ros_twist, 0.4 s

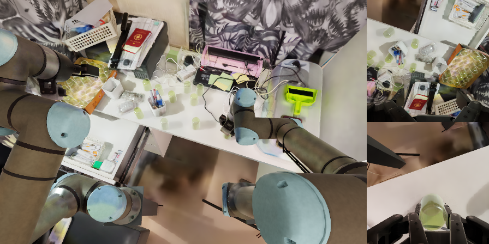R 331 -191 51, 0 0 -100, 64 77 0, 41. L 380 359 445, 51 -1 -86, 2 100 1, 88. Camera -38 26 937, 44 1 -90, -1 -100 -2

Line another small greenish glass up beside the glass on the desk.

right_twist: {linear: {x: 0.003, y: 0.027, z: 0.044}, angular: {x: 0.00, y: 0.00, z: -0.06}}
right_gripper: {position: 0.001}
left_twist: {linear: {x: 0.000, y: 0.000, z: 0.000}, angular: {x: 0.00, y: 0.00, z: 0.00}}
left_gripper: {position: 0.088}
